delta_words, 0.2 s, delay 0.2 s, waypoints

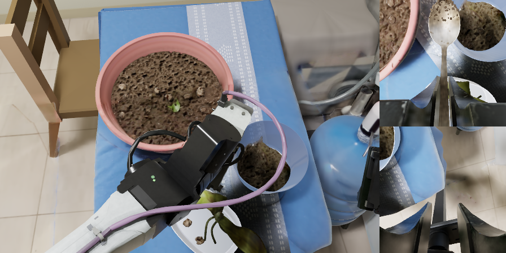R 307 620 165, 10 88 46, 98 0 -21, 31. L 34 638 241, 36 70 62, 85 2 -52, 10. Camera 824, -2 90 44, 100 2 0

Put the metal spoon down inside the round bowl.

R left 1 up 3 tipaway 1 open 1 L right 80 down 33 away 20 tipnear 13 cw 16 tipleft 10 close 7
